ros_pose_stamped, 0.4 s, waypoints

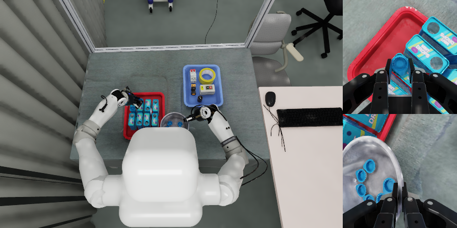R 401 -119 93, 7 57 -82, 48 -74 -48, 8. L 520 160 115, 33 -41 -85, -77 -64 0, 29. Camera -16 -39 1252, 36 1 -93, -1 -100 -1
right_pose: {position: {x: 0.4008, y: -0.1190, z: 0.0935}, orientation: {x: -0.926, y: -0.224, z: -0.106, w: 0.284}}
right_gripper: {position: 0.0079}
left_pose: {position: {x: 0.5205, y: 0.1603, z: 0.1152}, orientation: {x: 0.871, y: -0.408, z: 0.247, w: 0.118}}
left_gripper: {position: 0.0293}

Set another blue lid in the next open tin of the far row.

right_pose: {position: {x: 0.4011, y: -0.1198, z: 0.0939}, orientation: {x: -0.926, y: -0.222, z: -0.102, w: 0.287}}
right_gripper: {position: 0.0000}
left_pose: {position: {x: 0.5207, y: 0.1593, z: 0.1106}, orientation: {x: 0.870, y: -0.408, z: 0.248, w: 0.119}}
left_gripper: {position: 0.0237}
